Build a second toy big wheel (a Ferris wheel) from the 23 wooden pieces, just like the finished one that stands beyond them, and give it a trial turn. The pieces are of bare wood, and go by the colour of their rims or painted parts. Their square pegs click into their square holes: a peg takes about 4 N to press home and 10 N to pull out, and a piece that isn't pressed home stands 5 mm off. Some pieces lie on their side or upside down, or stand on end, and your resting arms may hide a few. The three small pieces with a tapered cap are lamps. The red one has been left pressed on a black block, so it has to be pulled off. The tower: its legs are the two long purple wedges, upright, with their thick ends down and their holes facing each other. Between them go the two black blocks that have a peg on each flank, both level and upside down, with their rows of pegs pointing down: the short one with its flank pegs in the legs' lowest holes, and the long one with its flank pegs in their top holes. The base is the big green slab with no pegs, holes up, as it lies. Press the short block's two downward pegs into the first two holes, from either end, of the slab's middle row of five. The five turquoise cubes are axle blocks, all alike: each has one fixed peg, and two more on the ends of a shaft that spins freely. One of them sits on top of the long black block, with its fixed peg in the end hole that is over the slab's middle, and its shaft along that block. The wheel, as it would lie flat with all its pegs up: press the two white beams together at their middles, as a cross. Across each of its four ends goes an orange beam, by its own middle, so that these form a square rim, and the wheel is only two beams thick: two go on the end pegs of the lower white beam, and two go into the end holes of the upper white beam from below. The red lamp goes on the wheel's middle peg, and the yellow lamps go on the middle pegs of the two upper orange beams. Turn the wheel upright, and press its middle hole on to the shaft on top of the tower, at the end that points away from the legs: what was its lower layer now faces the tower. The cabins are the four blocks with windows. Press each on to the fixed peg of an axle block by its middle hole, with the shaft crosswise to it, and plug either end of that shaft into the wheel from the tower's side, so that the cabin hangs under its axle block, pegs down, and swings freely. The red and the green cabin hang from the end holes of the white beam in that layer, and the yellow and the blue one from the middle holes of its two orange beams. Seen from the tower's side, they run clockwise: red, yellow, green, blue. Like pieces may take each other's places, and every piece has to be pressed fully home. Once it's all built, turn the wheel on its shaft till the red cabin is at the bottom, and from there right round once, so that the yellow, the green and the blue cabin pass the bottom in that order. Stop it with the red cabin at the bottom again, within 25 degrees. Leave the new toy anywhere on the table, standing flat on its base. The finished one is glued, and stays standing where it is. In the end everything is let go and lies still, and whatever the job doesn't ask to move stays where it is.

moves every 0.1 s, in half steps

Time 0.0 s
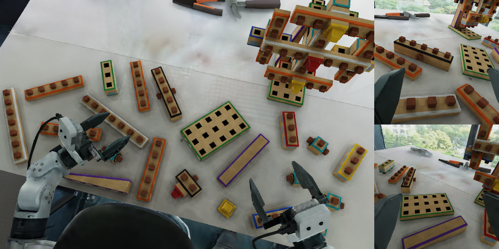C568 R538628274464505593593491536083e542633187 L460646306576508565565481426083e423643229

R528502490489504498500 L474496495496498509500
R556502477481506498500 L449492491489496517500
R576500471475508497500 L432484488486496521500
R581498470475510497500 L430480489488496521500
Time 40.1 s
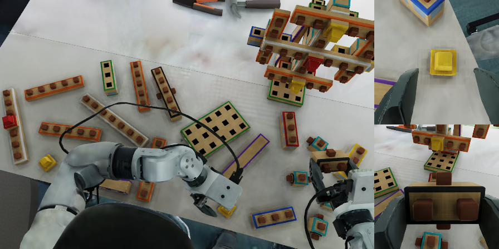C568 R570638283493531595600500507063e566590211 L521663262553576461442499418055e452628277

L513526493500504502500
L507522496
L505520495
L505518493
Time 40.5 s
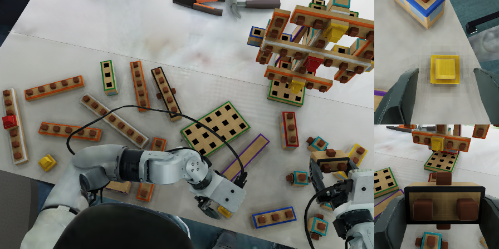C568 R570638283493531595600500507063e566590211 L523666261552576461441499419055e455629276

L505520495
L505520495
L507520494
L503514495
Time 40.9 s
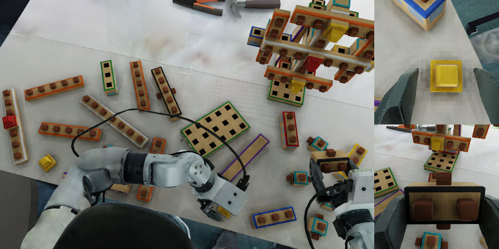C568 R570638283493531595600500507063e566590211 L525668260552576461441499419055e456630276

L500510498
L498506498500500502460
L498506498500500502460
L498506498500500502460
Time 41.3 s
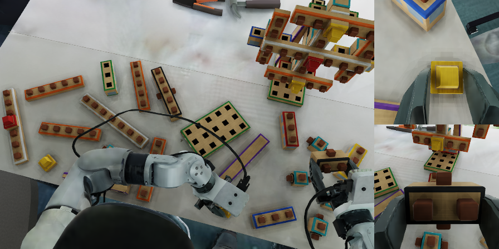C568 R570638283493531595600500507063e566590211 L525668260552576461441499419031e456630275

L498506498500500502470
L498506498500500502470
L498506498500500502470
L498506500
L498506500
L498506500
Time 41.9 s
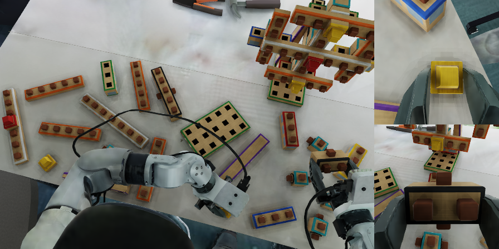C568 R570638283493531595600500507063e566590211 L525668260552576461440499420030e456630276

L496506501
L496504501
L496504501
L496506501
L496506501
L496504501
L490480510498492500490
L484456520498488500490
L474450541496476499490
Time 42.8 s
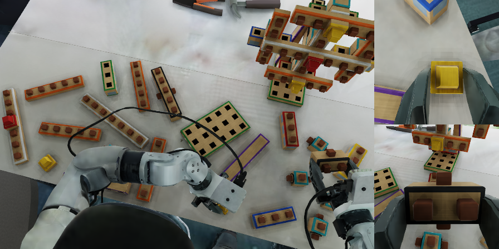C568 R570638283493531595600500507063e566590211 L522666263552577464445498416030e454629276

L469456554495468495490
L472470547495472495490
L472472549495472495490
L469470556497468495490
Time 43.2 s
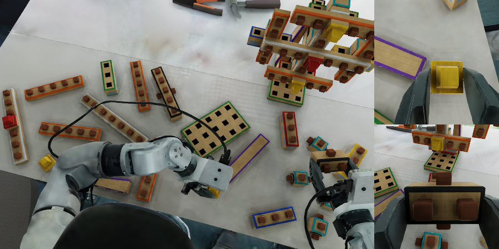C568 R570638283493531595600500507063e566590211 L517662270558576471459496409030e448628276

L472476551497472495490
L472474551497472495490
L468472558497468495490
L469476552497470495490
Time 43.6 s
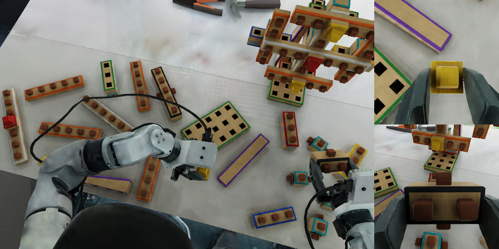C568 R570638283493531595600500507063e566590211 L510659282564575483480494402030e441628275

L469474554497470495490
L466472561497468495490
L469476554497472495490
L467476556497470495490
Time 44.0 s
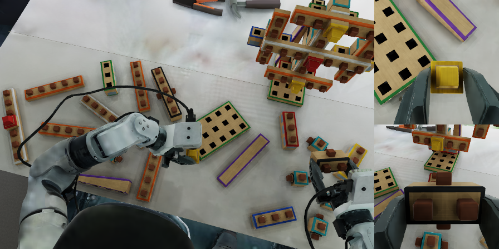C568 R570638283493531595600500507063e566590211 L504656291567574493497493400030e436627274

L463474564497466495490
L465476557497468497490
L462478558497468497490
L456478561497466497490
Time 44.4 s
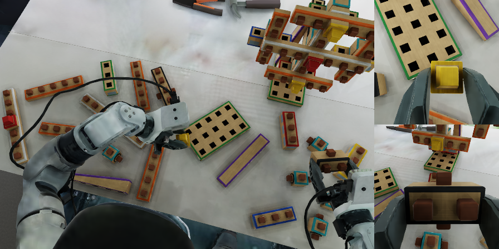C568 R570638283493531595600500507063e566590211 L499654299568573502513491401030e434626274

L461482554497470497490
L453484547499468496490
L441486550499466496490
L446484545500470498490
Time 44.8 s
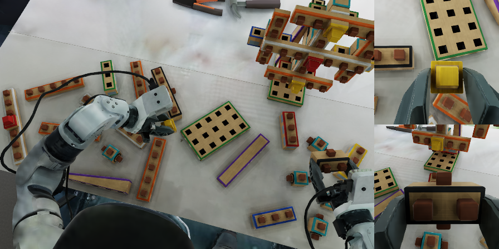C568 R570638283493531595600500507063e566590211 L489652309566573516535489407030e430626272

L446486541502470498490
L434494537502468500490
L432494536502468500490
L431492530502472500490
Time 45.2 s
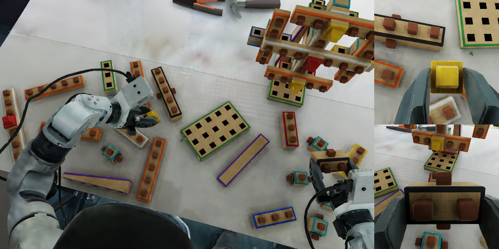C568 R570638283493531595600500507063e566590211 L480653314562574526550489414030e427626269

L426496527502470500490
L418500526504468501490
L419500524504470501490
L417498524506470501490e465488471
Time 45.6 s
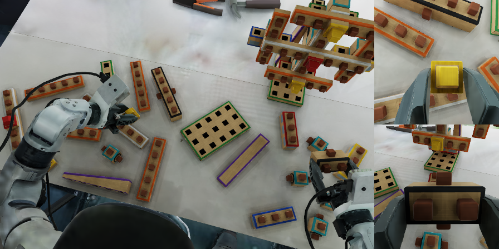C568 R570638283493531595600500507063e566590211 L464656318553576538566490426030e422627264

L417498524506470501490e467486470
L444494516506480499490
L447494518506480499490
L433496519506476501490
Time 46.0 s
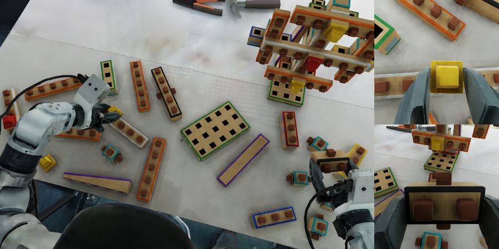C568 R570638283493531595600500507063e566590211 L453658320547576545576491436030e418626260

L415500523505472503490
L437494520507480503490
L435494521507478503490
L427498520505474503490
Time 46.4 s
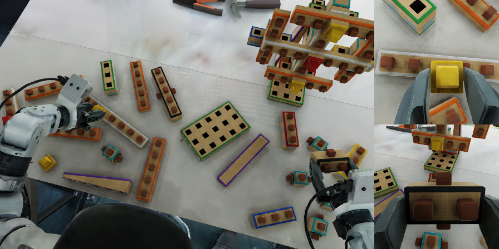C568 R570638283493531595600500507063e566590211 L442660322539576551584492447030e416626257

L411502522505470505490
L433496519507478505490
L432496517507478505490
L428496518505478505490
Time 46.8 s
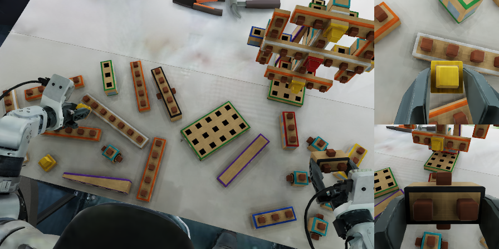C568 R570638283493531595600500507063e566590211 L430662324530577557591494459030e415626255

L424500517505476505490
L434498515505480505490
L454492512505486503490
L463498510503490503490
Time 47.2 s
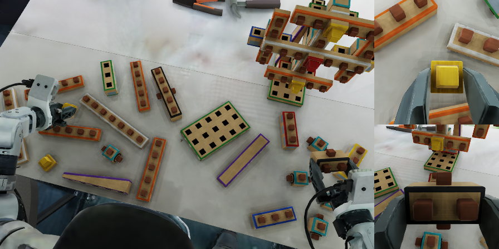C568 R570638283493531595600500507063e566590211 L421664325522577560595496470030e414625255

L470500511505492503490
L472502510505492503490
L477504507505494503490
L480504504502494502490
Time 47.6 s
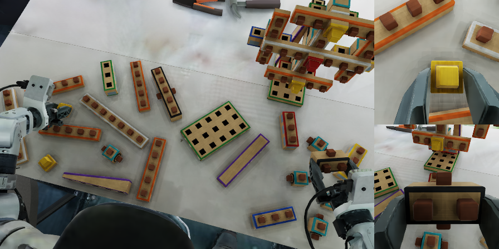C568 R570638283493531595600500507063e566590211 L417665326519577561597497474030e415626255

L483502506
L480504504502496502490
L483502506503496503490
L489498507
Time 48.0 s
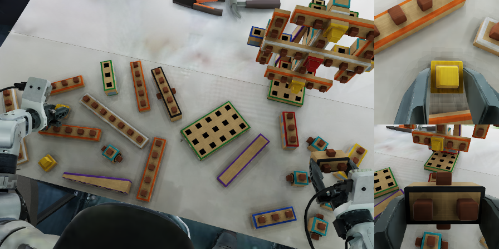C568 R570638283493531595600500507063e566590211 L415667327517577562597497477030e415626255

L493496506
L493492506
L495492505
L495490505
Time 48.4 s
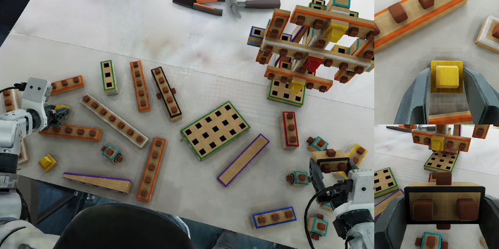C568 R570638283493531595600500507063e566590211 L414668327516577562597498477031e415626255

L495490505
L497492503
L497494503
L498496500
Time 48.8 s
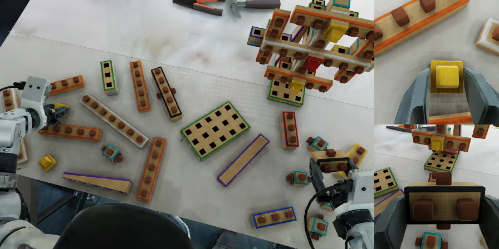C568 R570638283493531595600500507063e566590211 L414667327516577562597498477031e415626256

L498496500
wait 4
L500504500
L498508500
L498512500
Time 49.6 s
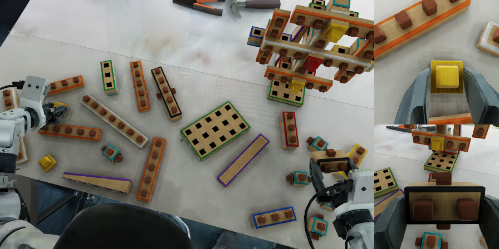C568 R570638283493531595600500507063e566590211 L413667328516576563597499477030e415626255

L500516498
L503514497
L505510497
L503510495
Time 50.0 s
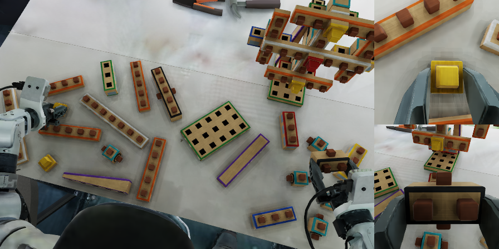C568 R570638283493531595600500507063e566590211 L413667328515576563597499477030e415626255

L503510497
L503508497
L502506498
hold
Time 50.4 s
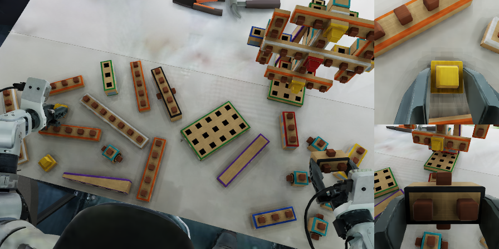C568 R570638283493531595600500507063e566590211 L413668327515576563597499477030e415627255

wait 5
L502502500500500498526
L502502498500500498526
L500500500500500500521
L497494503
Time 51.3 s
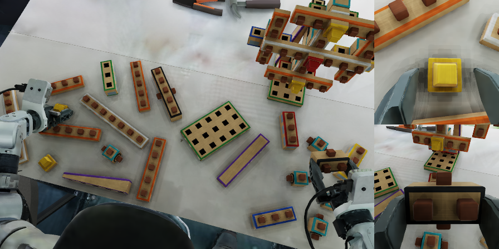C568 R570638283493531595600500507063e566590211 L414669327516577562597498477055e415627255

L498494502
L498494502
L498494502
L496498501
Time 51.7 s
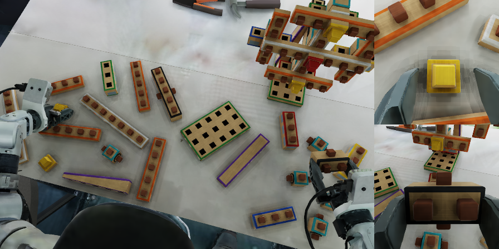C568 R570638283493531595600500507063e566590211 L414669327517576562597498477055e415627255

hold
L495478485
L491460467
L513438466511506493500
L535426474522512489500
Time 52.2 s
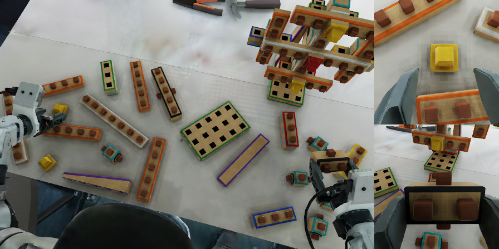C568 R570638283493531595600500507063e566590211 L413663321517575563597499476055e412626249

L555422488531518485500
L563422496537520484500
L565428498539522481500
L565430496539522483500
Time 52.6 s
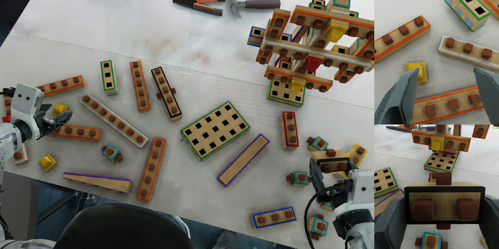C568 R570638283493531595600500507063e566590211 L423651319531560574593497464055e411628241

L565430496539522483500
L564432494537522484500
L561434490537522484500
L563434490535522484500
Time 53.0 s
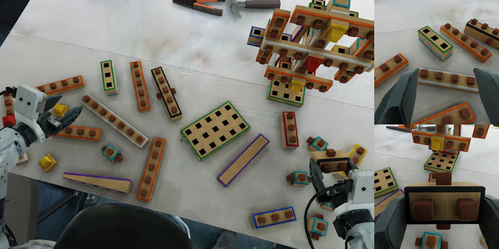C568 R570638283493531595600500507063e566590211 L433640318545539580588498452055e412631237

L541458493524514489500
L520480496511506493500
L505496497
L503502495
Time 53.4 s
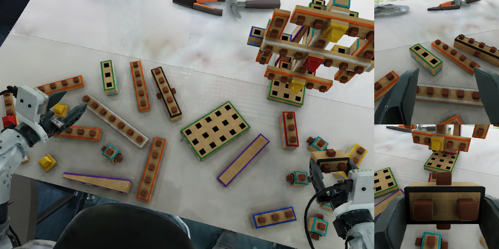C568 R570638283493531595600500507063e566590211 L437635318550531581585500448055e413633236

L503502495
L502504498
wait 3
R498500500e500500500
R492504502498496500490e500502500
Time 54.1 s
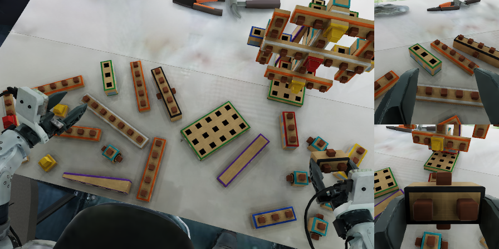C568 R570638283493531595600500507063e566590211 L437636317550530581585499448055e413633236

R484508502496490501490e502504498
R476514501492484500490e501506494
R472522496487480497490e502508491
R471520498487476495490e502512489
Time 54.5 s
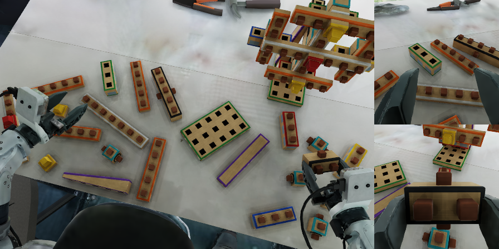C568 R566641283484535592599501516063e566592210 L437636317550530581585498448055e413633236

R471516498486474493490e501514487
R474520495484474491490e501514487
R483522489481474488490e501516485
R493522487478478484490e501518485
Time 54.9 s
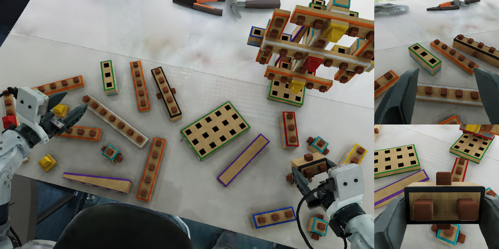C568 R562645281473546585595499531063e566595207 L437636317550530581585498448055e413633236

R508524480476482483490e500518482
R523522476475486481490e498518482
R541520471473494479490e498518482
R554516466471502480490e498518480
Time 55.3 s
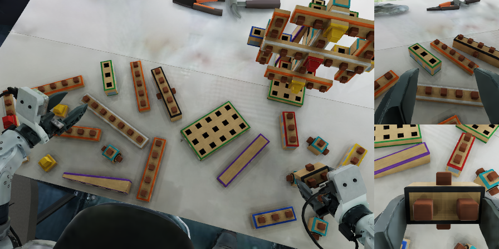C568 R566650276472561574592495539063e566598204 L437636317550530581585498448055e413633236

R565510459471510482490e496518480
R576506453472516484490e495518479
R582500447472524486490e496518480
R585496440473530490490e494518481
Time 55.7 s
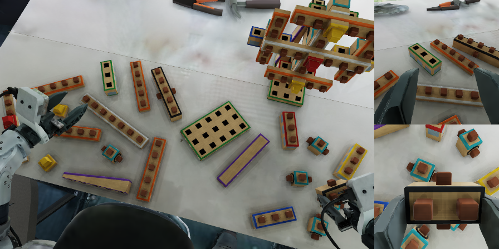C568 R578651267485575564595494530063e565602200 L437636317550530581585498448055e413633236

R583492432476536493490e493516479
R581488429479542497490e491516479
R572484427482544500490e492514481
R564482428484544502490e492514483
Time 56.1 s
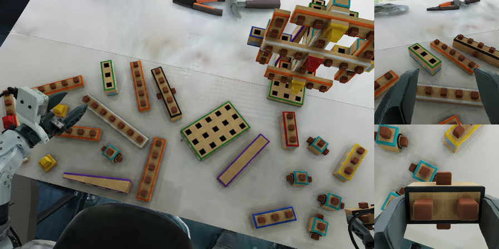C568 R591650255500583555600496507063e563605196 L437636317550530581585498448055e413633236

R554482431489542505490e493512485
R545484435491540506490e493510485
R536486443495536505490e493508487
R526488451495530505490e493506489
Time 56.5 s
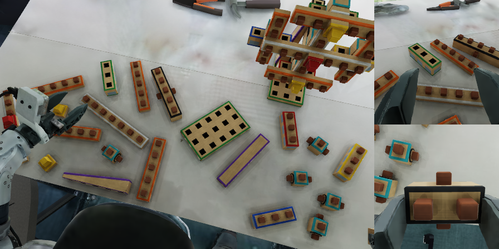C568 R598648244508586550599500484063e562607194 L437636317550530581585498448055e413633236

R518490461497524503490e496504491
R513492475498516502490e497502495
R508494488500508500490e499500496
R503496495
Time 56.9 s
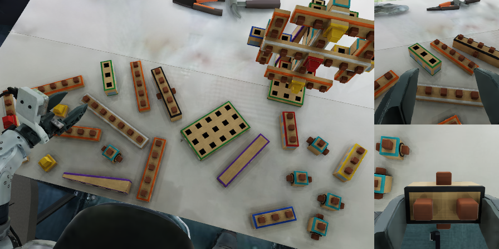C568 R600647240511587549597502475063e562607193 L437636317550530581585498448055e413633236

R502498498
hold
hold
hold
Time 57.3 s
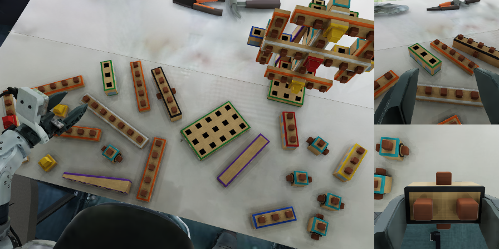C568 R600647241511586549597502475063e562607193 L437636317550530581585498448055e413633236

hold
hold
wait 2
R502530498490498502490
R502558498482498504490
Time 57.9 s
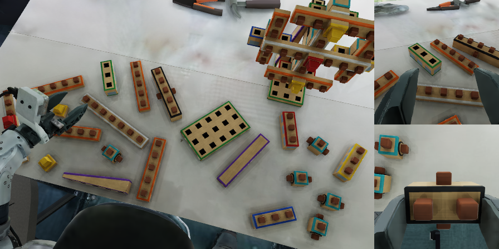C568 R600650240511588547597502475063e562608194 L437636317550530581585498448055e413633236

R501558496482500504490
R501554496482500502490
R501550496484500502490
R501548496486498501490
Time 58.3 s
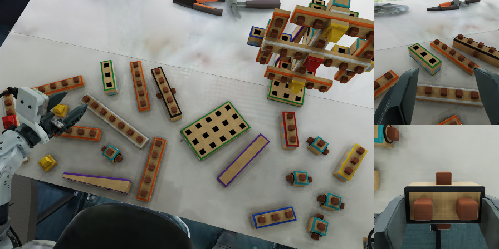C568 R599659240509592539597502475063e563610197 L437636317550530581585498448055e413633236

R501540494488498501490
R501530496490500500490
R501526496494500501490
R501522496
